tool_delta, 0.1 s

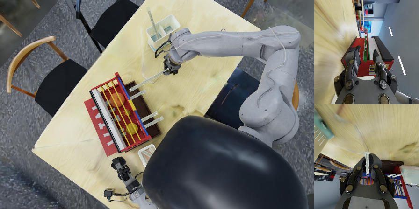R 46 1086 343, -23 97 -7, 50 6 -86, 9. L -177 1081 -65, -59 1 81, 0 -100 1, 33. Camera 1179, 0 99 16, 100 0 0

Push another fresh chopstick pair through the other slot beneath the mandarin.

R498505502498498504494 L500500500500500500499
